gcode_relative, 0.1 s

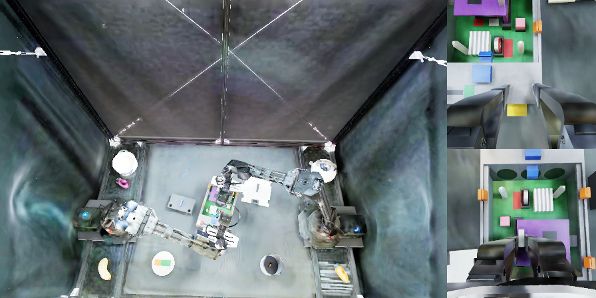R 117 -18 55, -36 11 -93, 28 96 1, 7. L -32 -10 70, 53 -14 -84, -25 -97 0, 25. Camera -227 6 1251, 45 -1 -89, 2 -100 2

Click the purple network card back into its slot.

T1 G91 G1 X-0.1 Y-0.2 Z0.4 A0.0 B0.0 C0.0 S0.0
T2 G91 G1 X0.0 Y0.0 Z0.0 A0.0 B0.0 C0.0 S24.7
